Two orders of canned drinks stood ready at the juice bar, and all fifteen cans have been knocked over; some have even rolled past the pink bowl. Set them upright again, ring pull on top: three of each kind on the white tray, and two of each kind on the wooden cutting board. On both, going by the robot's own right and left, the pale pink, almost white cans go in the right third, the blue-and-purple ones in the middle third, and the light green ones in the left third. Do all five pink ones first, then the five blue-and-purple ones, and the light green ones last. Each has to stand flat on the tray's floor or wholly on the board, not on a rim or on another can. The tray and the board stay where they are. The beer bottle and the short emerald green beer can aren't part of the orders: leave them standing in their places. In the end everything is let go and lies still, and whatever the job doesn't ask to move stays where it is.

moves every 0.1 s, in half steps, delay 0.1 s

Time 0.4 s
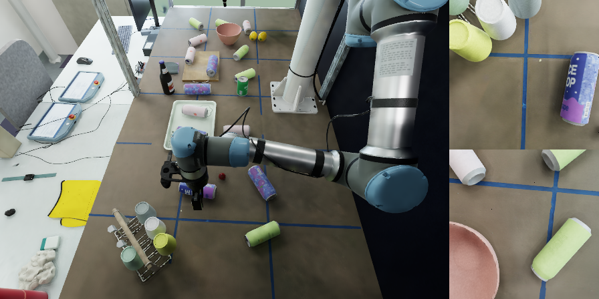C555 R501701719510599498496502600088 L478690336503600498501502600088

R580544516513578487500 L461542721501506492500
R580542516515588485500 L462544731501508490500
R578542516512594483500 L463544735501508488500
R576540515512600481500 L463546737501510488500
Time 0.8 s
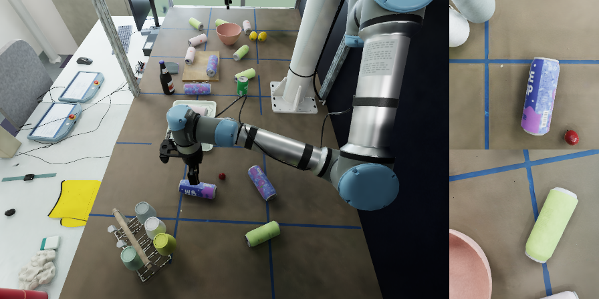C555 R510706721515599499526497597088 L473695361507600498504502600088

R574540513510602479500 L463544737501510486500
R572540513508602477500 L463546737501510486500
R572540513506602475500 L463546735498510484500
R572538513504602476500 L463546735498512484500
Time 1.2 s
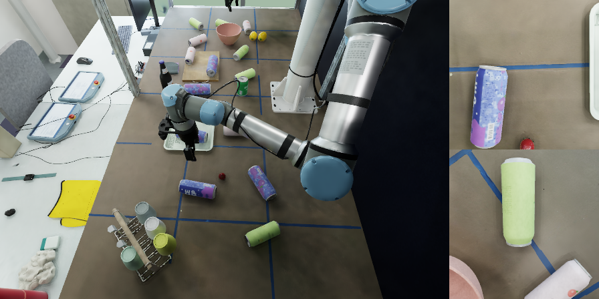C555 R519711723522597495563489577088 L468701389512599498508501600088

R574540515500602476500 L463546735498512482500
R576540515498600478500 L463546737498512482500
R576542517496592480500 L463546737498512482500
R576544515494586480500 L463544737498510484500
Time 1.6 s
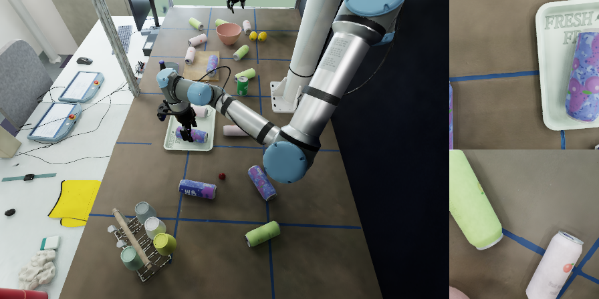C555 R527716724528595485587481545088 L463706417519598497513501599088

R570548513494570484500 L463544737498510484500
R563552510495556488500 L463544737499510486500
R549552507497538492500 L463544737499508488500
R537550504497524494500 L463546737499508488500
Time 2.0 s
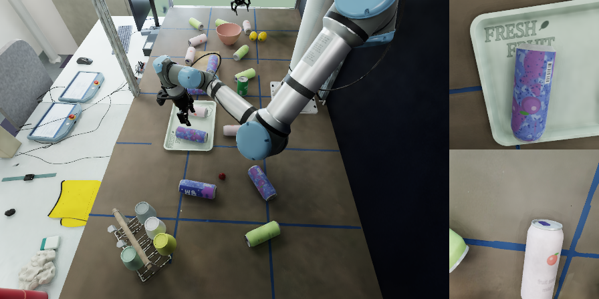C555 R536721726528593474596476517088 L459712445526597495517500598088

R524544502500514496500 L466548728499506492500
R516536500500508498500 L467550720499506492500
R510524499 L474554685500504496500
R506516499 L481560651
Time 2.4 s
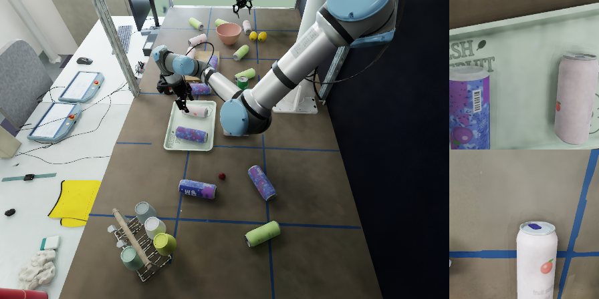C555 R539727726527592472596474510088 L454718472529595494520500598088

R504508500 L488558602
R502504500 L494554563
L498538536
L500524520
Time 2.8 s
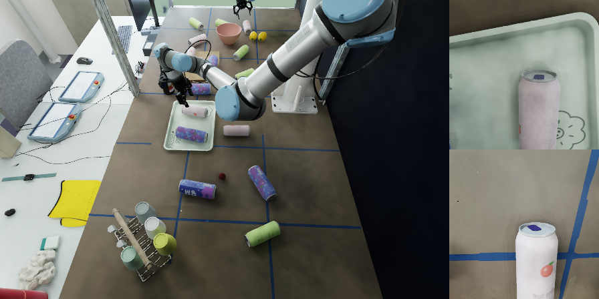C555 R540728726527592472596474509088 L452725486530595493521500598088

L501514510
L501506506
L500502504
hold
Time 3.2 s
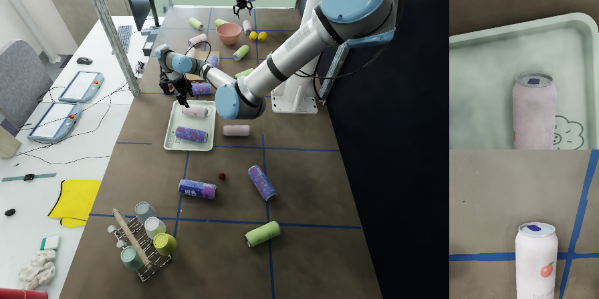C555 R540728726527592472596474509088 L452727488530595493521500598088

hold
hold
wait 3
R508522499 L502522502
R518542496 L506544501
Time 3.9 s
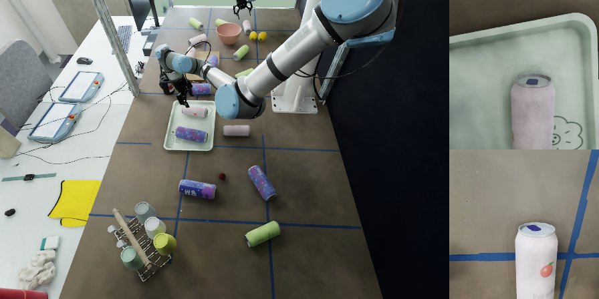C555 R540728726527592472596474509088 L452727488530595494521500598088

R526572495 L508574501
R532596495 L510598501
R530594495 L508598499
R528586495 L508590499
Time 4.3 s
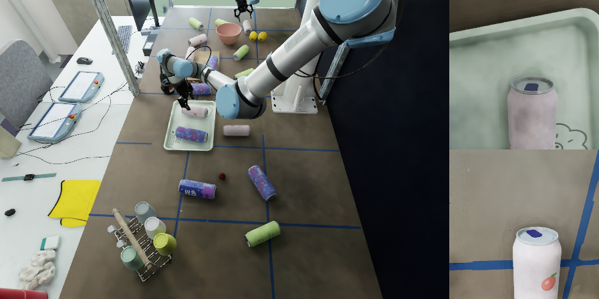C555 R542736726527592472596474509088 L453734488530595494521500598088

R522566496 L506570499
R516548496 L504554500
R510532497498500500460 L502536500500500498460
R504518498498500500460 L502524500500500498460
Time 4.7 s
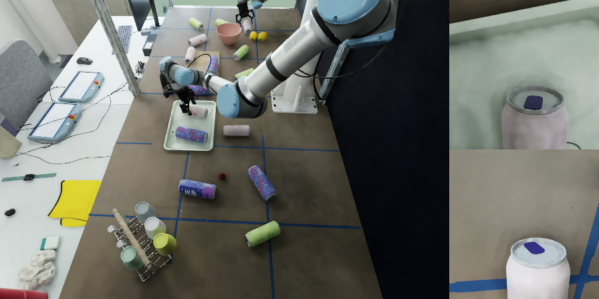C555 R545744726527592472596474509088 L454744488530595494521500598088

R502510498500500500460 L500514500500500498460
R500504500 L500508500
R500502500500500500460 L500504500500500500460
R498502500500500500460 L500502500500500500460
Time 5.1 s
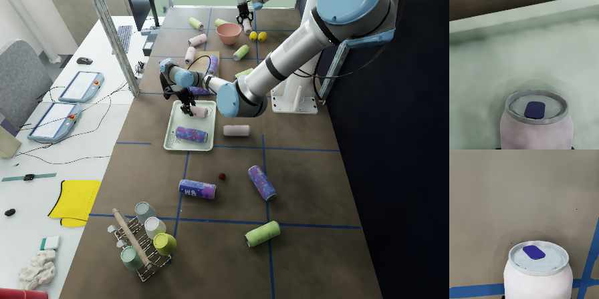C555 R546746725527592471596474509059 L454746488530595493521500598061

R498476500500500500460 L502478500500500500460
R498452500500500500460 L502456500500500500460
R484424502 L502430498500500500460
R472404503 L499410494
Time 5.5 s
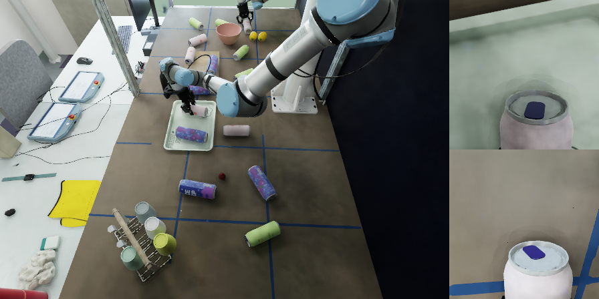C555 R545744725528592471596474509059 L454744489531595493521500598058

R464412502 L495414492
R462426502 L497424494
R470450501 L497448494
R480470500 L497468494
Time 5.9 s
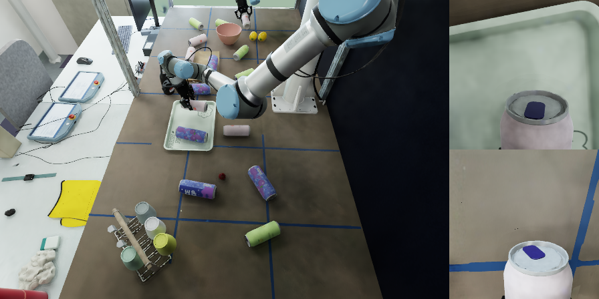C555 R542734726528592471596474509059 L454734489531595493521500598058

R488482501 L497482494
R492490501 L497490494
R496494500 L497494494
R496496500 L497496494
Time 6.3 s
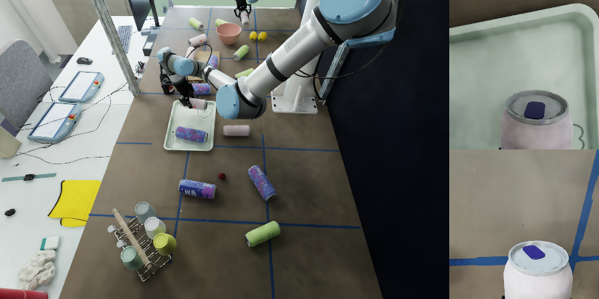C555 R540732726528592471596474509059 L454731489531595493521500598058

R498498498 L497498494
R498498498 L498500496
hold
hold
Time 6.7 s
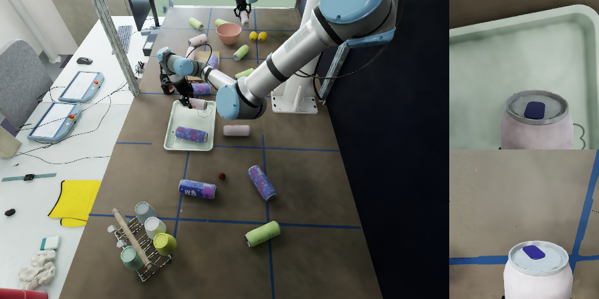C555 R540731726527592471596474509059 L454731488531595493521500598058

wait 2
R491484489 L494496505500500502490
R482468476502498500490 L487490509501498506490
R461434448510492503490 L475482514504496518490
R444404423517486504490 L466474519505492530490
R428382403529474509490 L460468524508490545490
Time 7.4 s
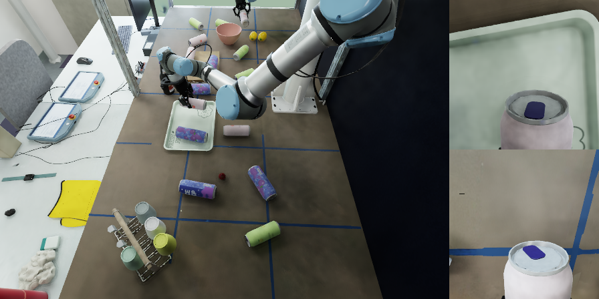C555 R537727723527592473596474509059 L452730489528596494520500598058

R421370389540466514490 L456468524510486559490
R416372384550458519490 L456468526511484571490
R412378380557450525490 L461470528512482579490
R410392378561444532490 L460468526512480583490
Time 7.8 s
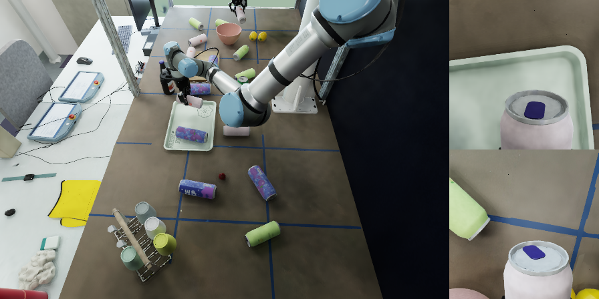C555 R528713710525596491596477518059 L447727491506600498515501599058

R406404377564440538490 L462466526512480585490
R403424373563436544490 L464466526511480587490
R401438369563434548490 L466466523509480588490
R396456365559432552490 L466466523507480588490
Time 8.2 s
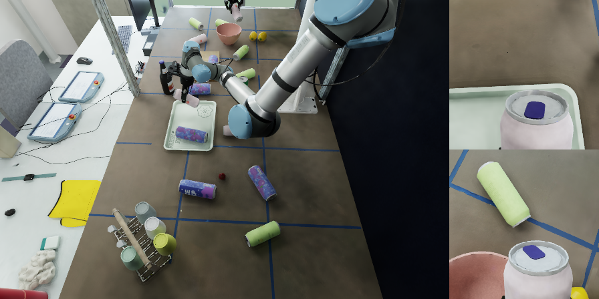C555 R517701696509597521592483536059 L442723494471596501507501600058

R396468363558430557490 L466464523505480588490
R396482359554430559490 L466464523503480588490
R396490358550428561490 L466464523501480588490
R395500356546428564490 L470476523498480585490
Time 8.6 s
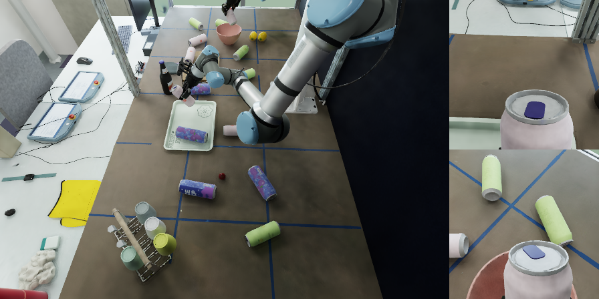C555 R504698681479588543581491558059 L437720496438579498498501600058

R395508354543428566490 L472490521496482583490
R397518351539430567490 L479508516495484575490
R397528351537432567490 L485520515495484569490
R397542349530434563490 L493532513496488557490
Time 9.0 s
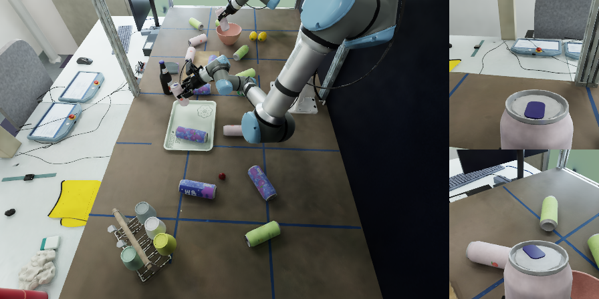C555 R491698664444568547562497579059 L433719498416553491490500599058

R397552347528438562490 L499540510495490547490
R401572349523444554490 L503542508497494532490
R403588353519452548490 L503542508498496520490
R424602381514464537490 L505538506499498512490
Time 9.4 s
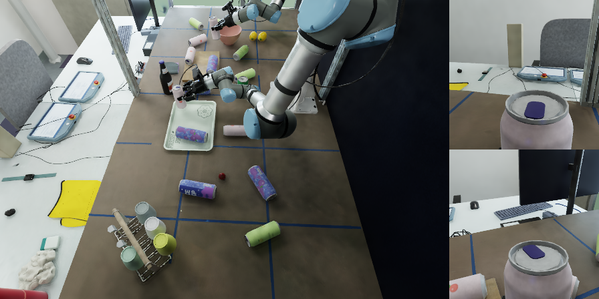C555 R478704646418545535539500592059 L432723498407535486485500599058

R443612409509474527490 L503534506501500506490
R464602443506484518490 L503528506
R481592468503490510490 L503522508
R490572483503496506490 L503514508
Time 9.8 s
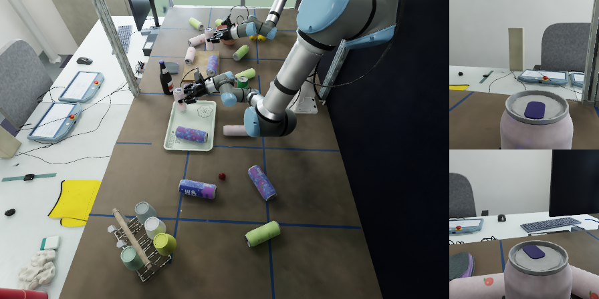C555 R470717634409533526527500596059 L432728498406532485485500599058

R497556492 L503508508
R500538496 L503504508
R502524498 L503500506
R502514498 L503500506
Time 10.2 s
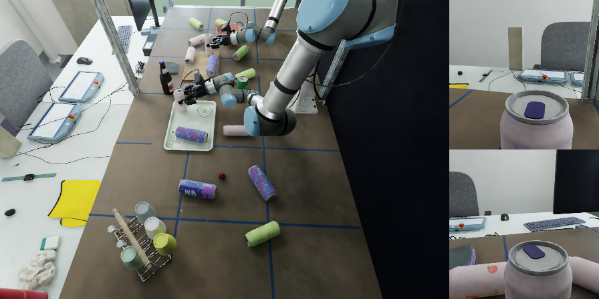C555 R469724633408531525526500597059 L432729498406531486485500599058

R502508498 L502500504
R502506498
R502504498
hold
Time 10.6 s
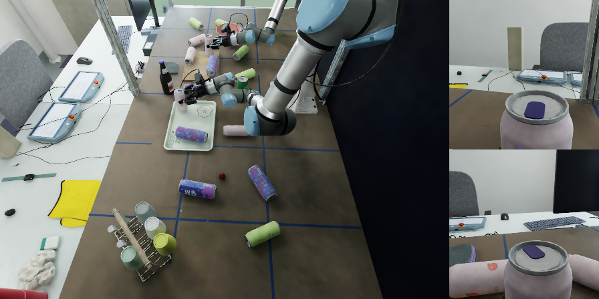C555 R469725633408531525526500597059 L432729499406531486485499599058

hold
hold
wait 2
R498498502500500500529 L500498500500500500530
R498498502500500500529 L500498500500500500530
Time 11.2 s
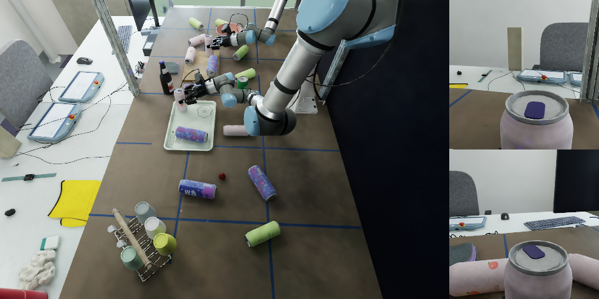C555 R469725632408531525526500597059 L432729499406531486485499599058

R498498502500500500529 L500498498500500500530
R498498502500500500529 L500500498500500500530
R508482499500500500524 L512496499498500500529
R518464496500500500507 L526494501498498500513
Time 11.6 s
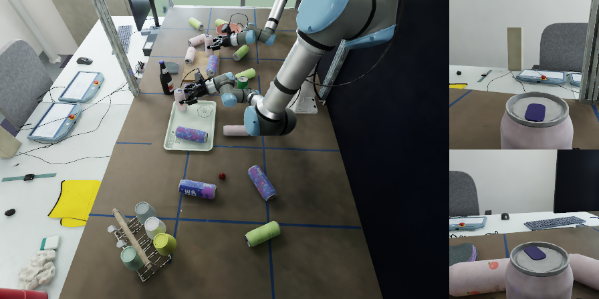C555 R469725632408531525526500597084 L432729499406531486485499599082

R532428497500498498500 L557484504
R542398498500498496500 L583476510
R526380516496490480500 L610474495501500494500
R503372534492482463500 L631474483503502488500
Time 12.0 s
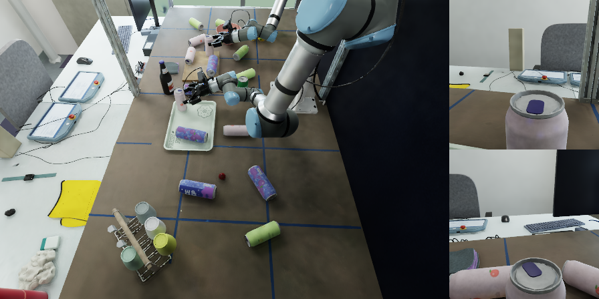C555 R472718632408531524525500597087 L438727500406531485484500599088

R477386551489474445500 L639482458503504474500
R460400560487466431500 L639490438506506461500
R454420561488460421500 L633498423507508447500
R452436561490456417500 L626504415508508437500
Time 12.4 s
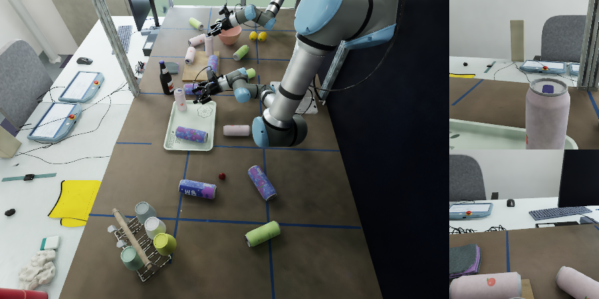C555 R470705638415551516517499598087 L453725496409540487486500599088

R450452563493454410500 L622506414507510429500
R448462563497452406500 L618508414509510423500
R445476572502450397500 L612506415508510421500
R443486576507448391500 L610506417508510419500
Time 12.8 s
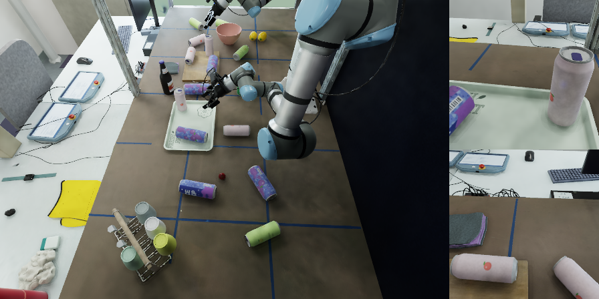C555 R463699646438579501498497600087 L468726485424564492489500599088

R441498578513448388500 L611504419506510417500
R441510576517448386500 L611504419506510417500
R443526572523448387500 L613502419504510419500
R447540570529448389500 L614502416504510419500
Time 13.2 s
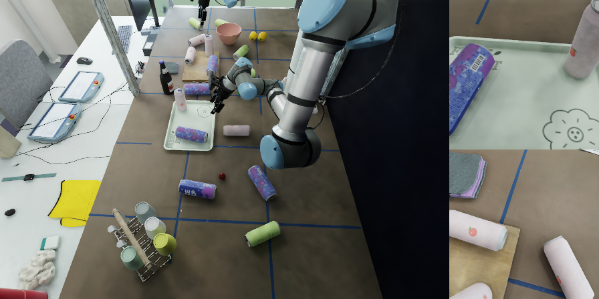C555 R456701657481598499475496597087 L481727475450587496493500600088

R450556565534450394500 L616502414505510423500
R454570563540452400500 L620502410503510427500
R459582558542456412500 L614500414502508440500
R463592556541460422500 L608500417501506450500
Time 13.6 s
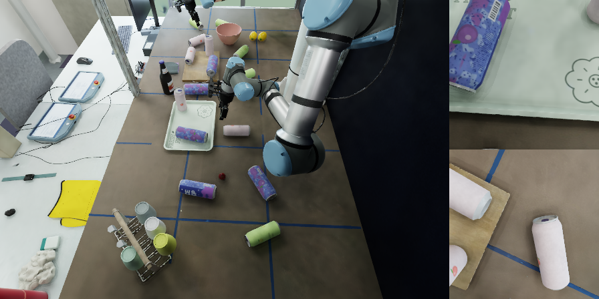C555 R449708666523596515454498589087 L495728465480598499498501600088

R472596545532468441500 L593500429502504464500
R480596538526476455500 L578500438502502476500
R490584525515486472500 L560500452500502484500
R497570514510492483500 L545500463501502492500
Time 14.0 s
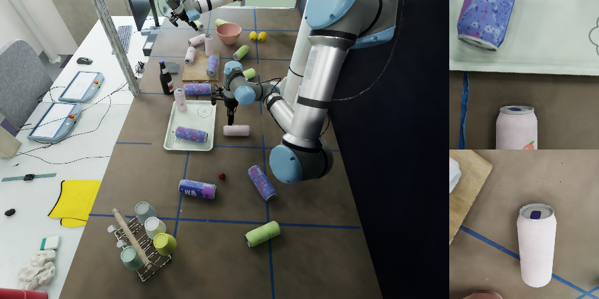C555 R444720672545583533441500581087 L507728456497600500500500600088

R501548506505496491500 L528500477
R502530502 L519502488
R502518498 L510502495
R502510496 L506502499
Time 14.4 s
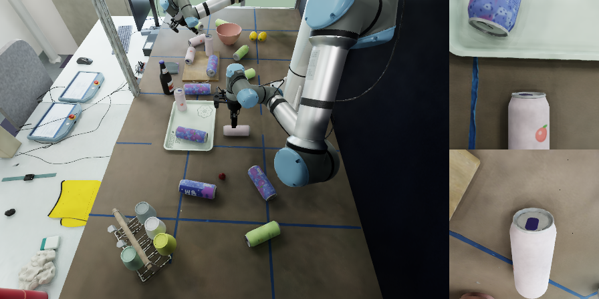C555 R444726674548580536440500580087 L511728452500600500500500600088

R502506496
R502504496
hold
hold
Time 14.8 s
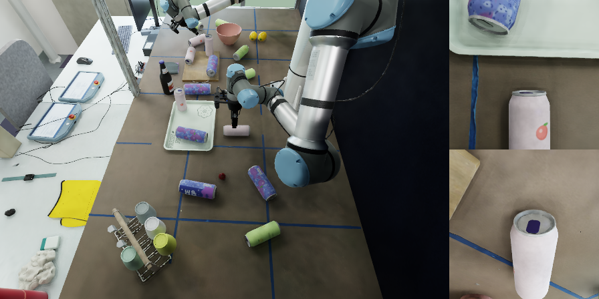C555 R444727674548580536439500579087 L511728452500600500500500600088

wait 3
R502520502
R504542504
R507574507
R509598509
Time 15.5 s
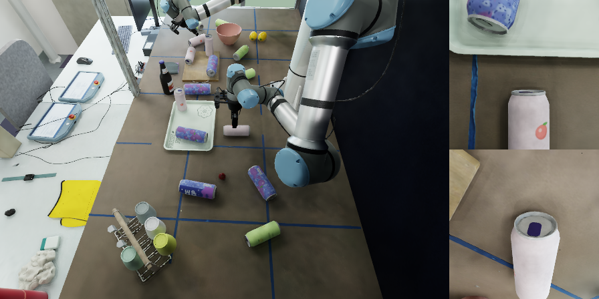C555 R445729674548580537439500579087 L511728452500600500500500600088

R509596507
R509588507
R509570505
R506554503
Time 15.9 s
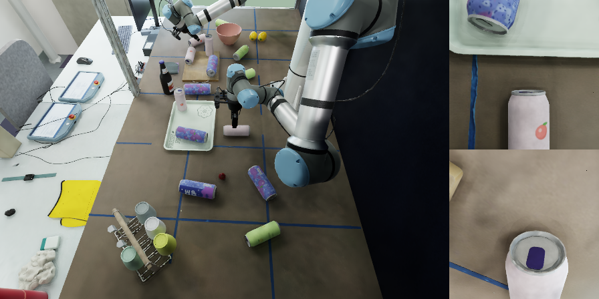C555 R445740675548580537439500579087 L511728452500600500500500600088

R504536502500500500460
R502522502500500500460
R502512500500500500460
R502506500
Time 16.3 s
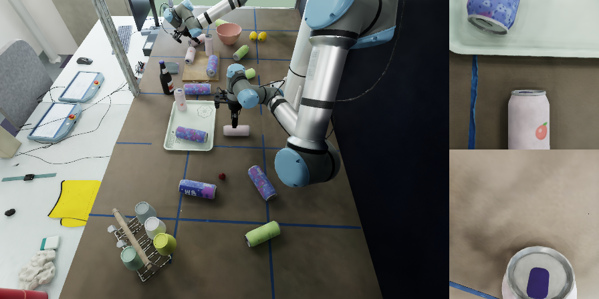C555 R446745675548580537439500579080 L511728452500600500500500600088

R502504500500500500460
R500502500500500500460
R500480500500500500460
R500456500500500500460
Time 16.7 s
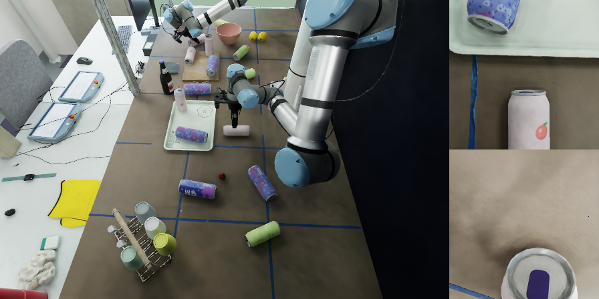C555 R446746675548580537439500579058 L511728452500600500500500600088

R502428500
R500406504
R499408510
R499420508
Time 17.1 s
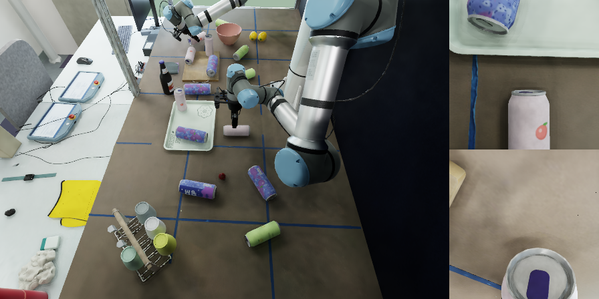C555 R446739674548580537439500579058 L511728452500600500500500600088

R499444508
R499464508
R499478508
R499486508
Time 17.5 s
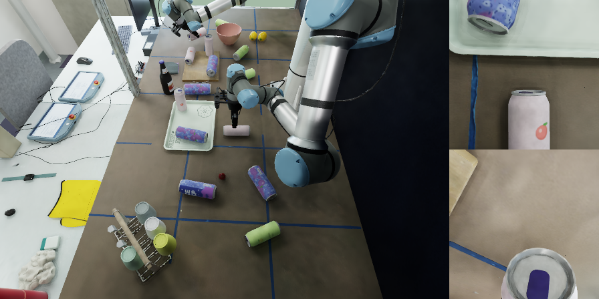C555 R446732674548580537439500579058 L511728452500600500500500600088

R499490508
R499492508
R499496506
R500498504
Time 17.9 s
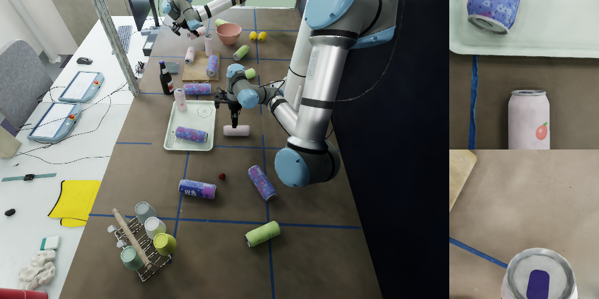C555 R446731675548580537439500579058 L511728452500600500500500600088

hold
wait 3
R500488480
R502474462
R504440417
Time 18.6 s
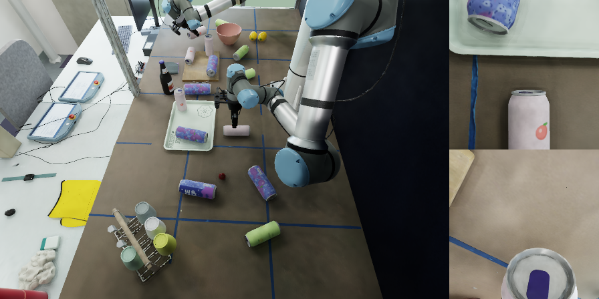C555 R446730675548580537439500579058 L511728452500600500500500600088

R506410379
R506386341
R508368316
R511362302
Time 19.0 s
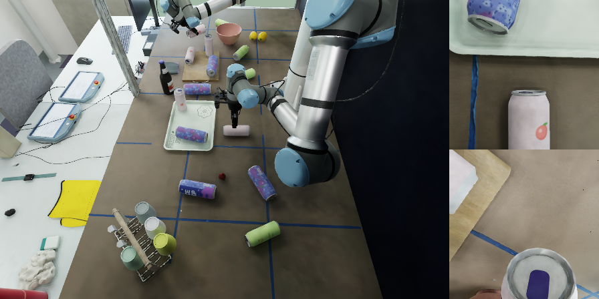C555 R447721663548580537439500580058 L511728452500600500500500600088

R512362292
R513370282
R514380276498500500490
R513398268493504509490
